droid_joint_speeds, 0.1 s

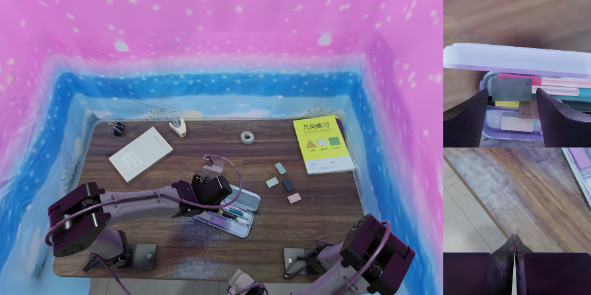R joints 133 86 38 -29 63 72, -64 -41 57, 58 68 -45, 77 -63 5, 0. L joints -63 91 50 -25 -25 -42, 188 46 36, 54 -14 -83, -27 -96 -1, 54. Camera -90 -18 891, 49 2 -87, 3 -100 -1

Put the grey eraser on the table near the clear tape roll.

[0.00, 0.00, 0.00, 0.00, 0.00, 0.00, 1.00, 0.00, -0.01, -0.02, 0.03, -0.01, 0.00, 0.37]
